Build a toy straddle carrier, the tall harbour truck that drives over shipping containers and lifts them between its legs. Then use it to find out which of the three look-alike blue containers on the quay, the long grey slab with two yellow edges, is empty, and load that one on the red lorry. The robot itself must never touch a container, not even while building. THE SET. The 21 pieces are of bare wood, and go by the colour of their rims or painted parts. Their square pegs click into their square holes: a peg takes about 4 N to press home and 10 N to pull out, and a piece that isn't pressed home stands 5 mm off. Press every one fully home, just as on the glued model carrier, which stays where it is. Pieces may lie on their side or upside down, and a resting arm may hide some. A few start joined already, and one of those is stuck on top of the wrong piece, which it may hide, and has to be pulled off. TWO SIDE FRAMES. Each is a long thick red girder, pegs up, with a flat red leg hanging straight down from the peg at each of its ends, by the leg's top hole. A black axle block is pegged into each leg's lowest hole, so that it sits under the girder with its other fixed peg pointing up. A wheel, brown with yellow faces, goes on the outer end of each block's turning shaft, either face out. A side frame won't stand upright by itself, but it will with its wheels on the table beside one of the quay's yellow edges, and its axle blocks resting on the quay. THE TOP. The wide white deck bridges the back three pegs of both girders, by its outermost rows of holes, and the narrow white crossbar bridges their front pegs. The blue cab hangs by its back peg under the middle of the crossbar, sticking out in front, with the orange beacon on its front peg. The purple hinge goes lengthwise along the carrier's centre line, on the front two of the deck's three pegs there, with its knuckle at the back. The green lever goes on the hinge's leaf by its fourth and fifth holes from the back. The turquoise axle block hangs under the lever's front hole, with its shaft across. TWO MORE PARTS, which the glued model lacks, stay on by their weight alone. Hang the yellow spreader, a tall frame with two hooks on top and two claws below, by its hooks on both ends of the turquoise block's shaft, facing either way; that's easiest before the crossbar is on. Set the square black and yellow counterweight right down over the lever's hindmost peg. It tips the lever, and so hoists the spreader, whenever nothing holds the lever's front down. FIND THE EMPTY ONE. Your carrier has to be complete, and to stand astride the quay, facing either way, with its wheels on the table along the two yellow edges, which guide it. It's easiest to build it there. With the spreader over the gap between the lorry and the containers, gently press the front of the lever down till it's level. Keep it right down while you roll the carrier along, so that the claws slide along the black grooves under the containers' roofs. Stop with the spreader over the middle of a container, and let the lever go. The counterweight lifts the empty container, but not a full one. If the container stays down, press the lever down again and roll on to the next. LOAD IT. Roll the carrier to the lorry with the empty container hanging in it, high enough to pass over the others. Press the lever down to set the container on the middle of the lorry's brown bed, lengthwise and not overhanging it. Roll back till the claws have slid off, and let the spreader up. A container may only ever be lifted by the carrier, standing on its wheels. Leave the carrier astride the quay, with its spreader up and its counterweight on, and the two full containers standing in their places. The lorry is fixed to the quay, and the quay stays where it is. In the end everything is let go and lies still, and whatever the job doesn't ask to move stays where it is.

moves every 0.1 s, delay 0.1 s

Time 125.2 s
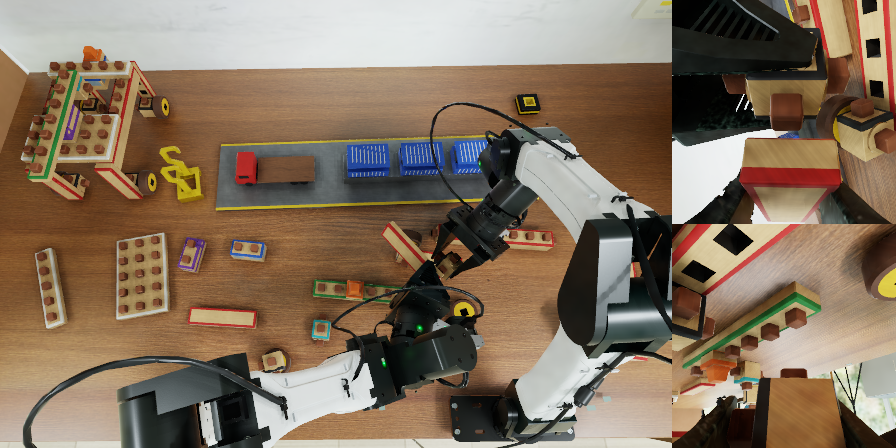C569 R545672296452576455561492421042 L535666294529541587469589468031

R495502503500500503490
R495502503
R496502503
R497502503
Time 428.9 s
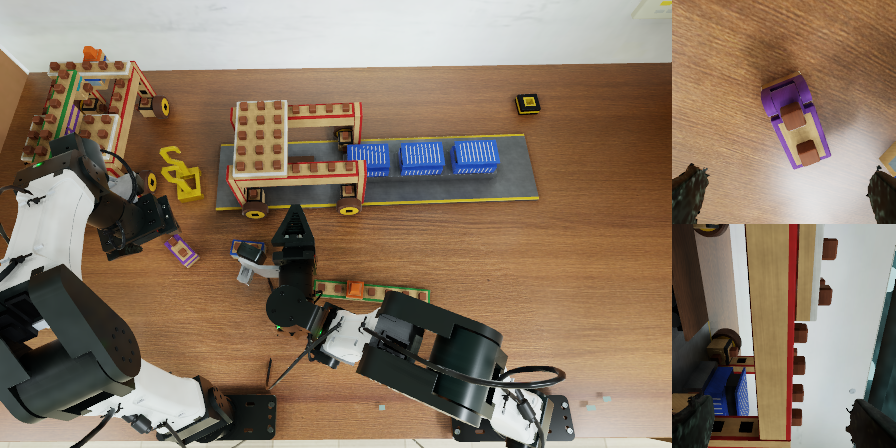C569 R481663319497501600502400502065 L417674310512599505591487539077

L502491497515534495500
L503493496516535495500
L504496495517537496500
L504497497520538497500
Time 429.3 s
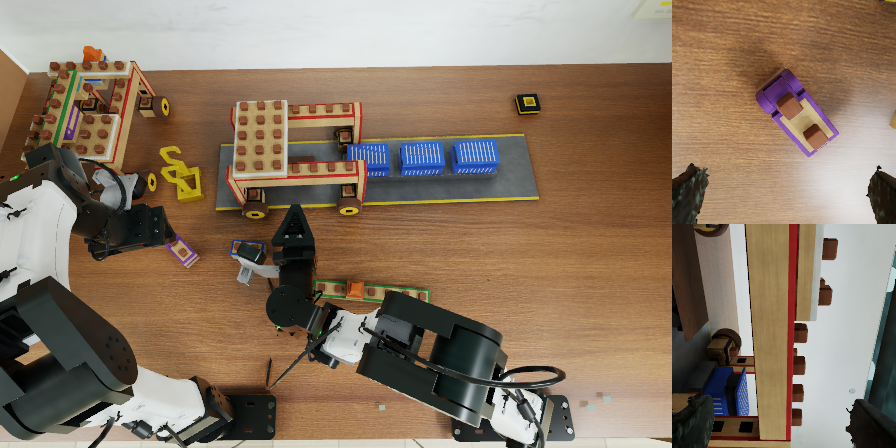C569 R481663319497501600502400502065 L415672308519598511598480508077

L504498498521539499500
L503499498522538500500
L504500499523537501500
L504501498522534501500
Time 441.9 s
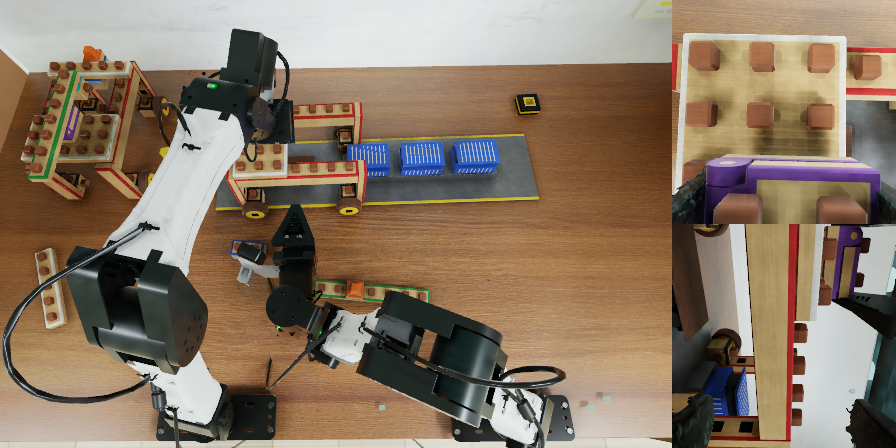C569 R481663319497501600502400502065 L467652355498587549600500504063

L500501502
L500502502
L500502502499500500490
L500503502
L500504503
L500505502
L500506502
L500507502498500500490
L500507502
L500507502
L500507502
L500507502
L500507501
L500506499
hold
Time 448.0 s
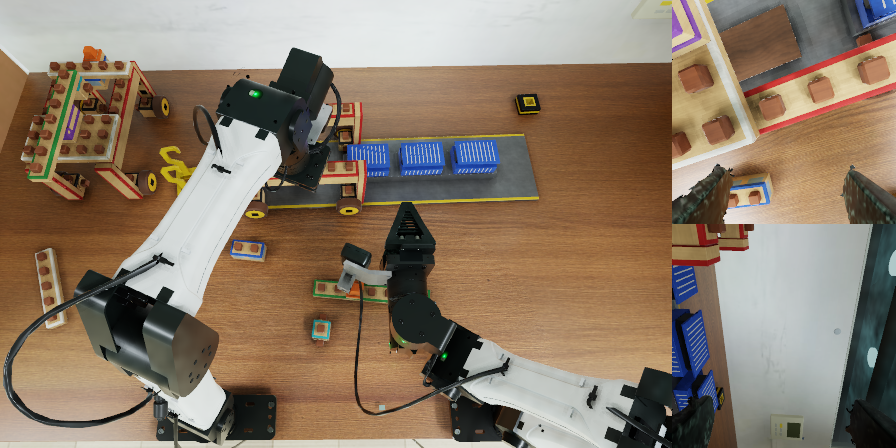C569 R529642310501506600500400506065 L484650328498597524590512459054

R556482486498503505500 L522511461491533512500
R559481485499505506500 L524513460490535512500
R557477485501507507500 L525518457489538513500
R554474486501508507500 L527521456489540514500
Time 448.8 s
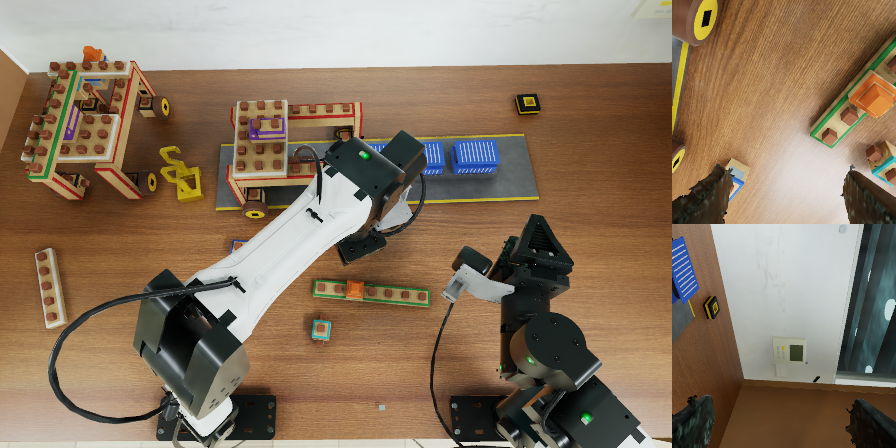C569 R567631300522511597505401511065 L502661303487599506538511408054

R541476488502514506500 L514526470491530511500
R538477489503513506500 L512525472491528511500
R530482493502511505500 L509525476492525509500
R525486495500510504500 L507526479493523509500
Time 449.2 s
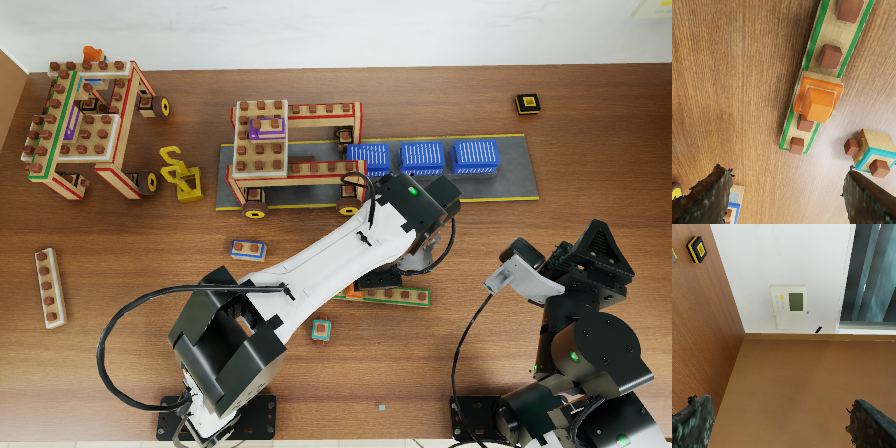C569 R582626296539513591510401510065 L508669293478597501508503400054

R513493497500505503500 L500526487496515506500
R505498499 L494527495498509504500
L491518499499505503500
L492509499499504503500
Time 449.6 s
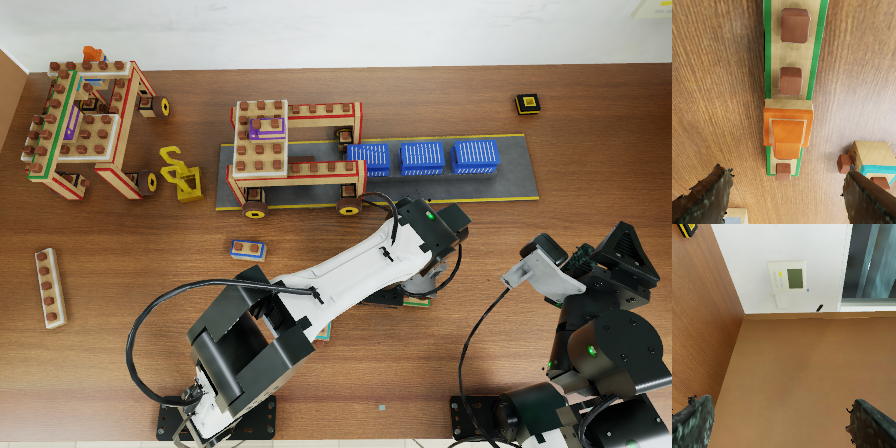C569 R587625294545514588513401509065 L509678289473596500494498400054

L495504500500503502500
L497503501
L496503500
L496502500
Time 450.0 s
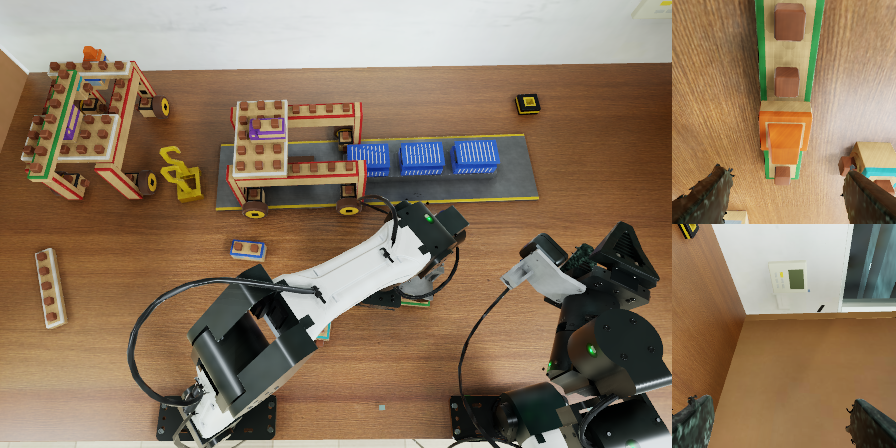C569 R587625294545514588513401509065 L509678289472596500493498400054

L497502500
hold
hold
hold
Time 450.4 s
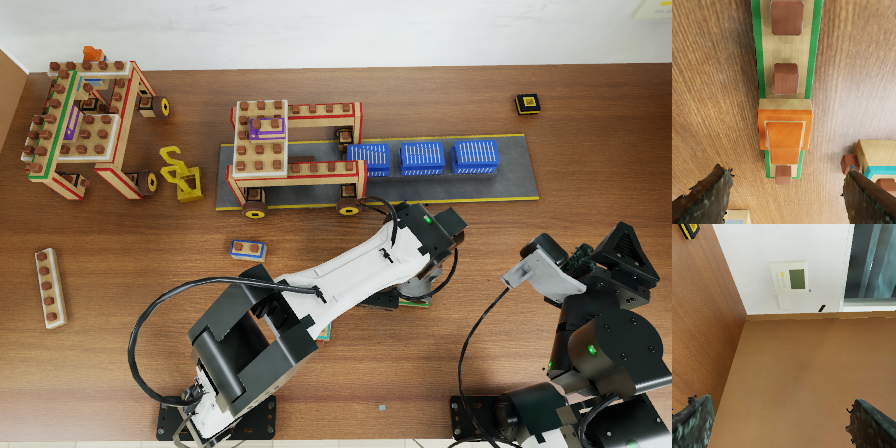C569 R587625294544515588514401509065 L508678289471596500492498400054

hold
hold
hold
hold
hold
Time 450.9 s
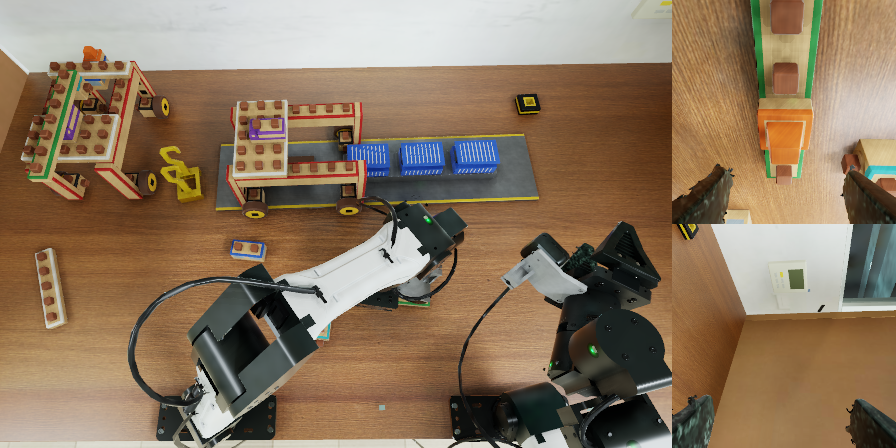C569 R587624294544514588514401509065 L508679289471596500491498400054

hold
L501503499
L503506498501500499500
L503506498502500499500
L503505498
L501506499
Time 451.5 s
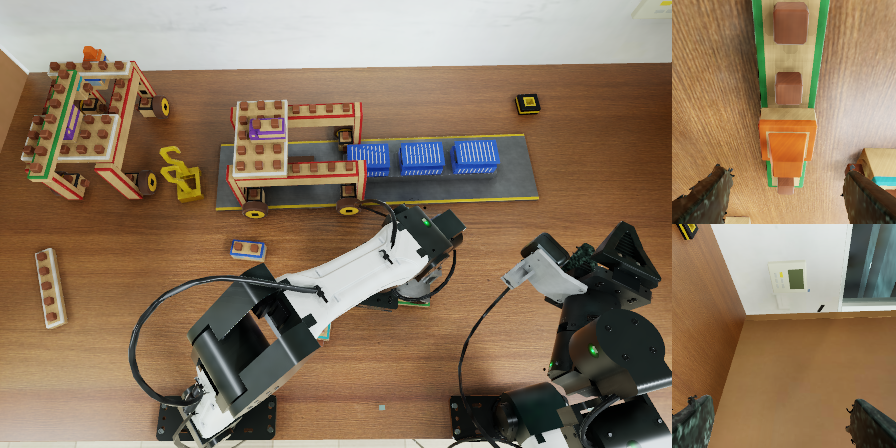C569 R587624294544514588514401509065 L508681289472596501491499400054

L499509500
L496513500
L495515500
L495515501500500500500
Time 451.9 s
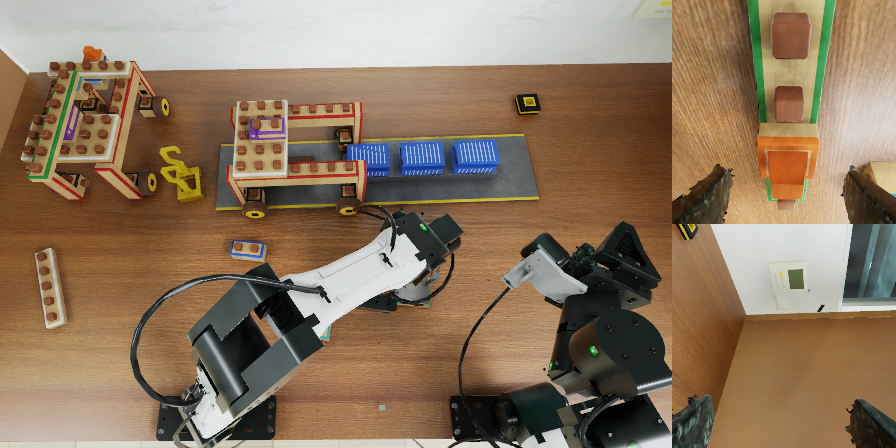C569 R587624294544514588514401509065 L508684289473596503491500400054

L496515501
L496512502500500500500
L496511503
L496507502
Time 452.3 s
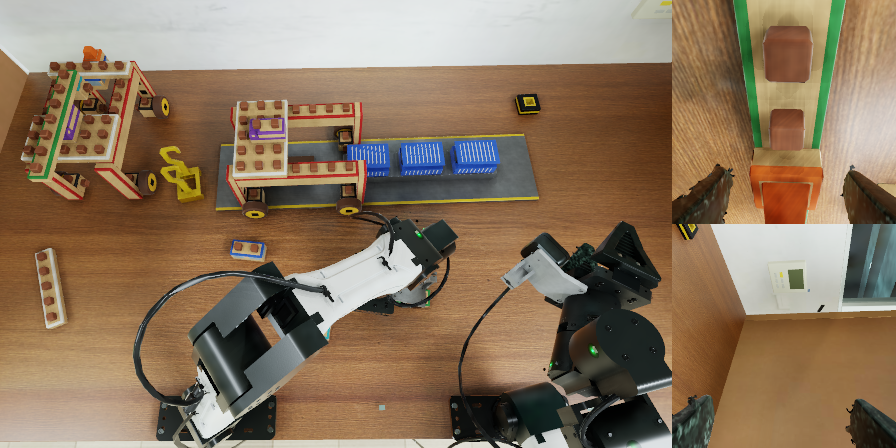C569 R587624294544514588514401509065 L508688289474597504490501400054

L497504502
L497502502
L498502502
L498502502
L498502502
L498501502
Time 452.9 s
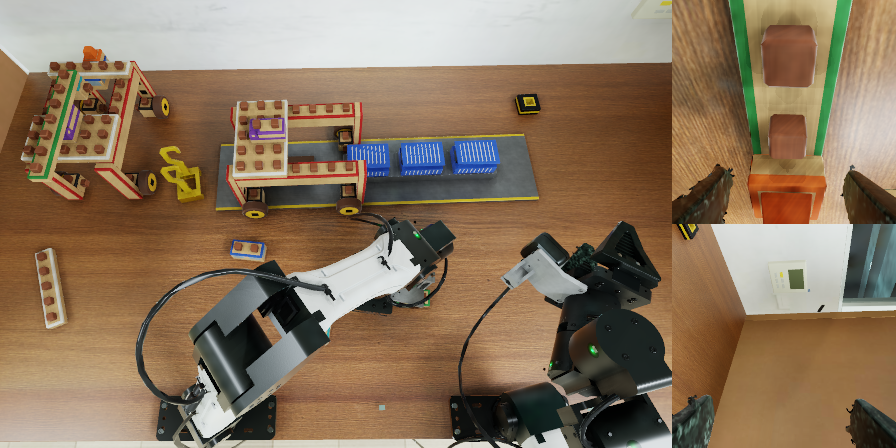C569 R587624294544514588514401509065 L507689289474596503490501400054

hold
hold
hold
L501500500500500499460
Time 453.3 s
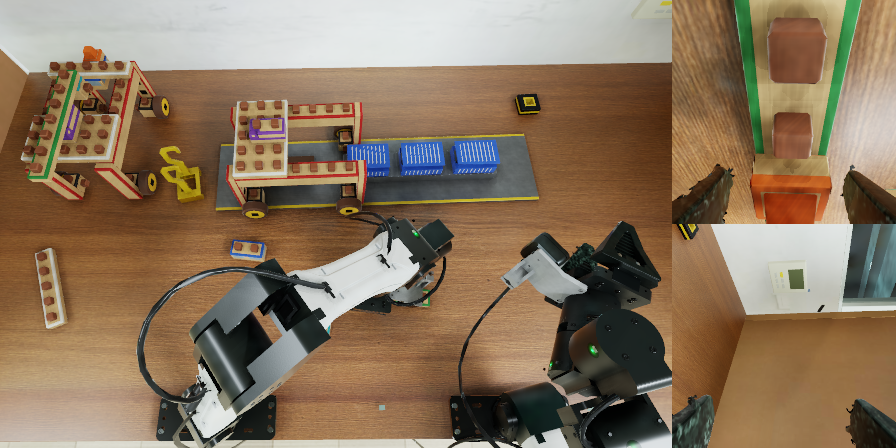C569 R587624294544514588514401509065 L507689289474596503491501400054

L501500500500500499460
L500500500500500500467
L500500500500500500471
L500500500500500500471
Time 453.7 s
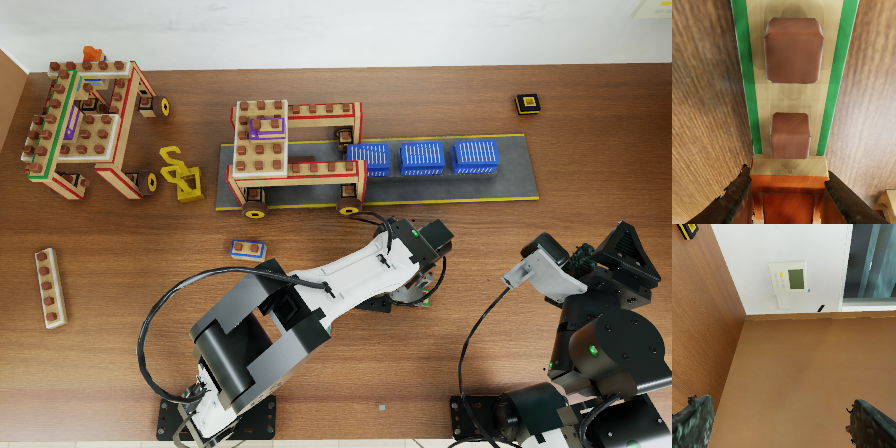C569 R587624294545514588514401509065 L507689289474596503491501400030

L500500500500500500471
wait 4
L503483502501500498490
L505466504503500497490
L507459505504499493490
L511457507506498489490
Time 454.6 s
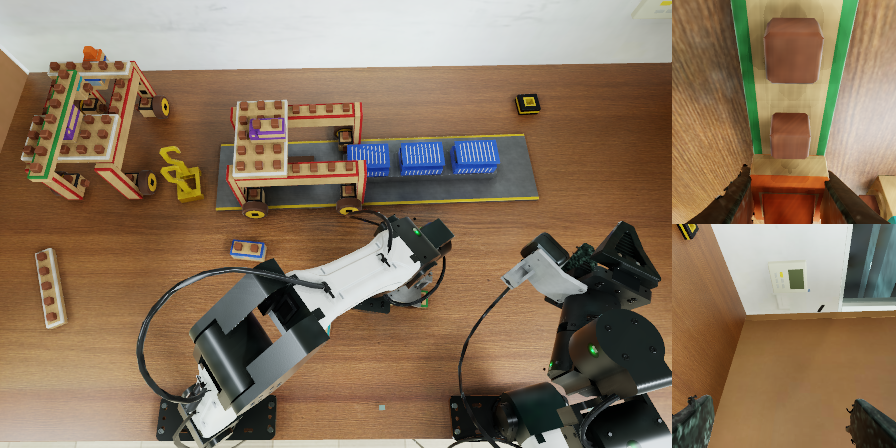C569 R587624294544514588514401509065 L506687289472596502491499400030

L509462505507497485490
L507469502506495483490
L505474500506495482490
L503478497504494483490
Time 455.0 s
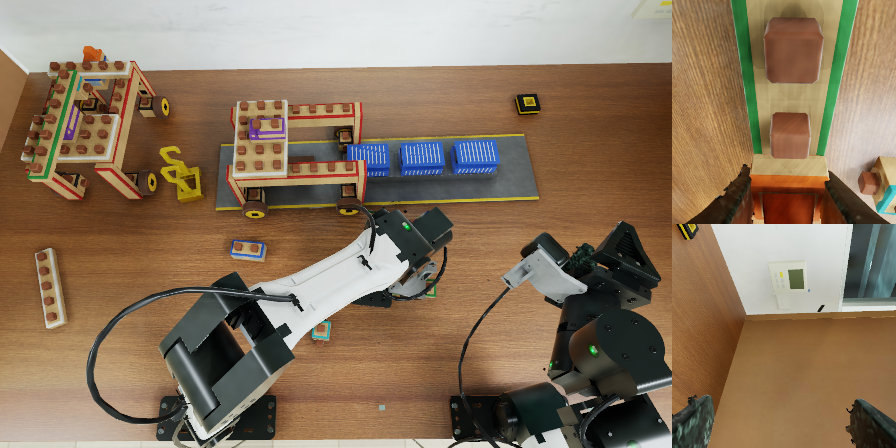C569 R587624294544514588514401509065 L507679291482598508493507400030

L504478496504494482490
L505477496504494481490
L505476496505494481490
L505476496504494481490
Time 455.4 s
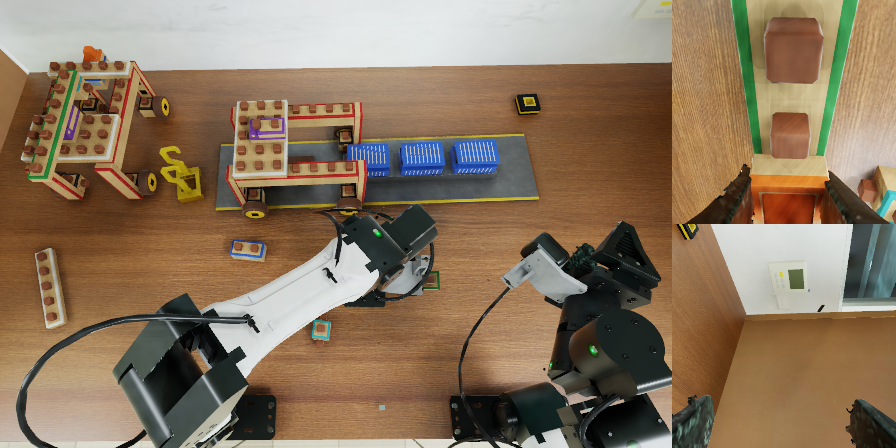C569 R587624294544514588514401509065 L508675291500599514499514401030

R494501501498496506488 L505477496504494481490
R487502501496493512488 L505477496504494481490
R480501503495491521494 L505476496504494480490
R475500504495490527500 L505476496504495480490
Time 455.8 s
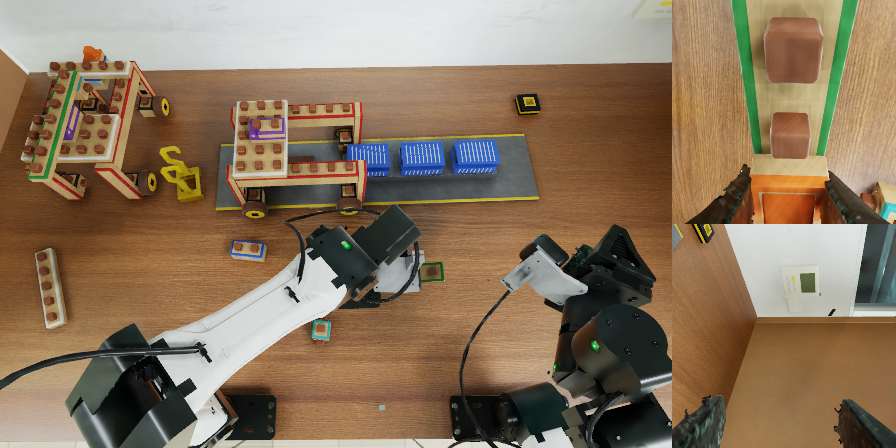C569 R586626294541522588518403516054 L508672292513597519506519402030

R470501505493491534500 L504476496504496480490
R467502505491492538500 L505477495504496481490
R466503506489496542500 L505477495504497481490
R465503505487499544500 L505477495504497480490
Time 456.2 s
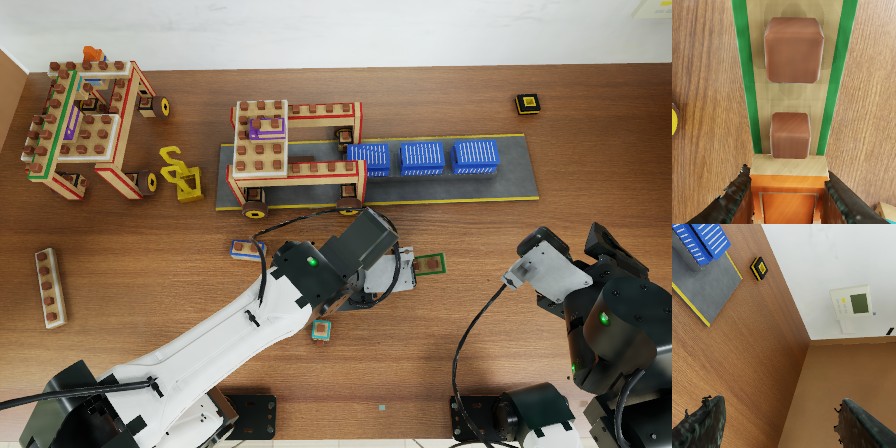C569 R577627295523547586546418533054 L509667292531591528514524404030

R464503504485502545500 L504477495504497480490
R464503504483505545500 L504477495504498481490
R464503503482508544500 L505477495504499481490
R464503502480510543500 L505477495504499481490
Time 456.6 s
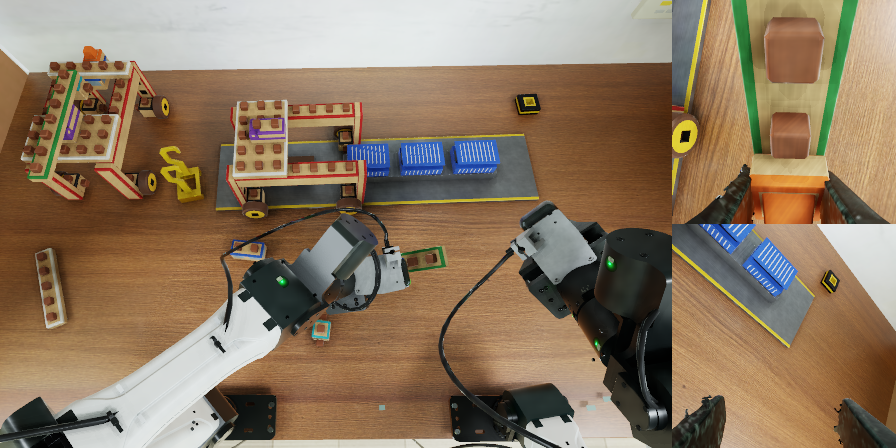C569 R570628295506567574572446543054 L509663293544583534520528406030

R466502500479513541500 L505477494504500481490
R466502499477515540500 L504476494504500481490
R467501499476517538500 L504476494505501481490
R467500499475518537500 L504476494505501481490
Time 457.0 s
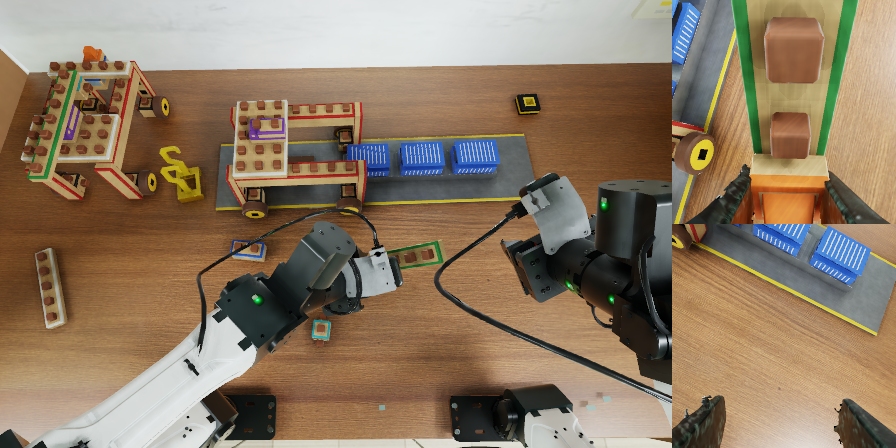C569 R561630296486583555591488540054 L510658293556572541526531409030

R468499499475519535500 L505477493505502481490
R469499499474520534500 L504478493505502481490
R469497498473521532500 L504478493505503482490
R469496498472521531500 L504478493505503482490
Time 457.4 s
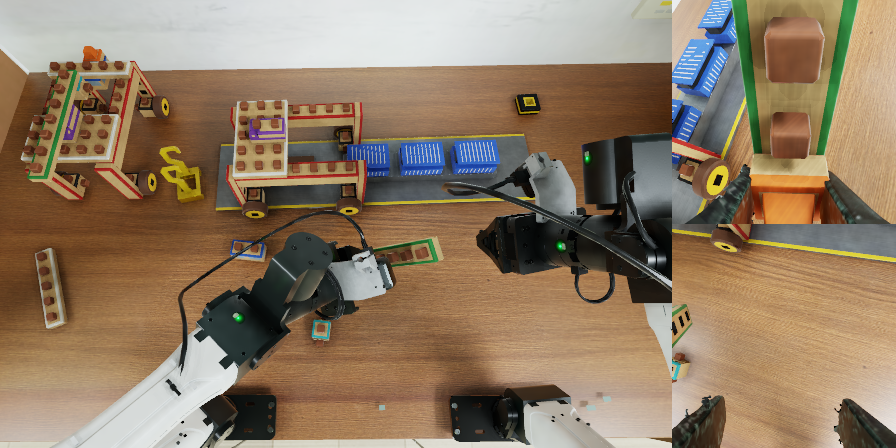C569 R552632296465589530594531515054 L511653294569555547532535412030

R470496498470522530500 L504477493506504483490
R470496498469522529500 L503477492506504483490
R470496499468522527500 L503477492507505483490
R471495498467522526500 L503478492507505483490
